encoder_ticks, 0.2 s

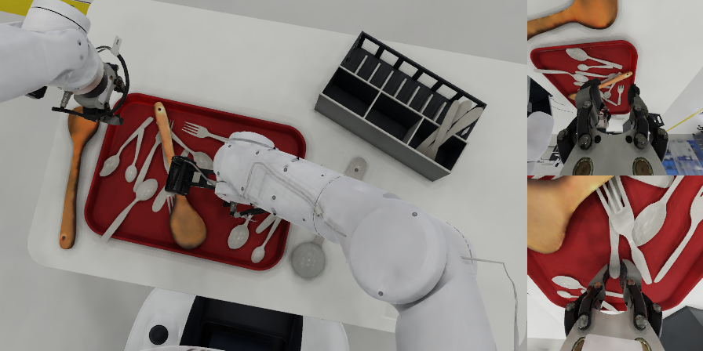R joints -8 -103 -49 -55 -1 -14 35, 354 84 14, -1 18 -98, 100 1 0, 18. L joints -14 -50 49 -77 -140 42 18, 441 313 134, -1 -5 -100, 100 -7 0, 45. Camera 227 -11 998, 16 4 -99, 22 -98 0
1957,875,1493,1419,2037,1887,2449,18,1891,1478,2603,1167,450,2528,2253,45

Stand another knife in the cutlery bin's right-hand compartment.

1969,869,1494,1408,2048,1896,2483,0,1891,1478,2603,1167,450,2528,2253,45
